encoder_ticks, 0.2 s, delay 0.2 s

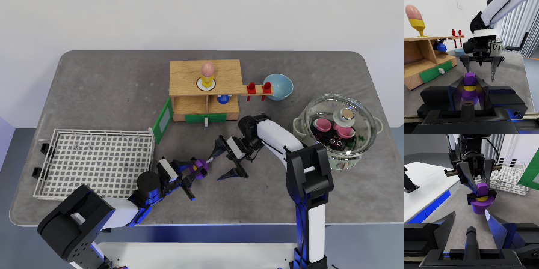R joints 20 126 90 -69 -61 -105, 300 -41 73, -43 78 -46, 89 45 -7, 69. L joints -38 99 23 68 16 5, 301 16 107, 58 -79 -16, -81 -59 -1, 24. Camera -4 8 915, 46 -1 -89, 0 -100 1
2272,3479,3076,1259,1355,851,69,1619,3176,2312,2822,2233,2099,24

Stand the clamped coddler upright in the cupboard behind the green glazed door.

2255,3256,2973,1316,1562,1211,70,1562,3257,2548,2635,1844,2012,0
